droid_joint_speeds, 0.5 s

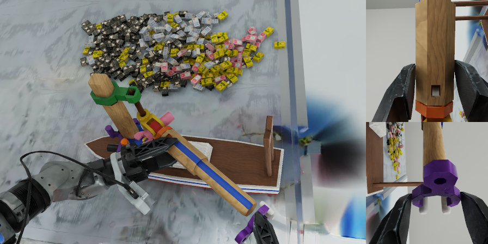R joints 7 -52 63 1 -42 22 -66, 189 -168 153, 94 35 6, -6 -1 100, 47. L joints -40 29 -46 44 73 -39 42, 313 -17 160, 40 -92 1, 3 0 -100, 36. Camera 0 -198 717, 53 25 -81, 14 -97 -21

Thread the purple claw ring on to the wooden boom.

[-0.03, 0.03, 0.01, -0.04, -0.02, 0.05, 0.07, 0.95, 0.00, 0.00, 0.00, 0.00, 0.00, 0.00, 0.00, 1.00]
